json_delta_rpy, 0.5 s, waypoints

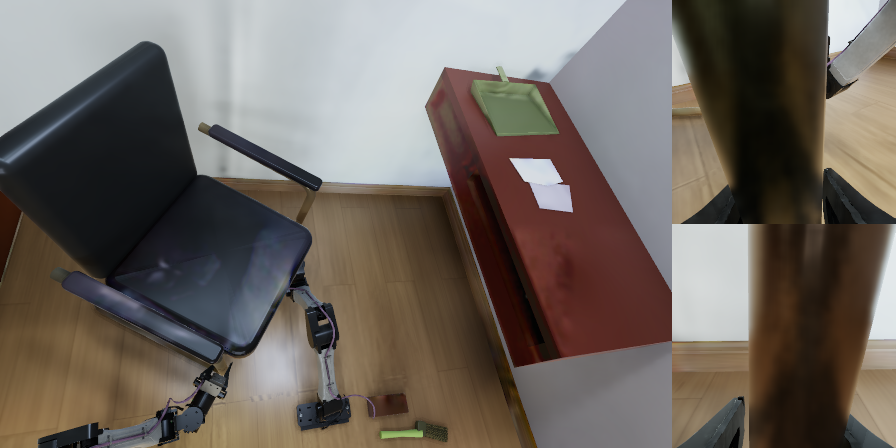R 666 -261 174, 100 -3 7, -3 -100 1, 39. L 179 1 232, 86 -51 -3, -51 -86 -6, 36. Camera 6 -2 1460, 46 -30 -84, -15 -95 26

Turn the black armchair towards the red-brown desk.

{"right": {"position": {"x": 0.8, "y": 16.8, "z": -16.5}, "rotation": {"roll": 0.5, "pitch": 2.5, "yaw": 3.9}, "grip": 0.41}, "left": {"position": {"x": 2.1, "y": 2.1, "z": 8.3}, "rotation": {"roll": -3.6, "pitch": 1.0, "yaw": 2.6}, "grip": 0.38}}
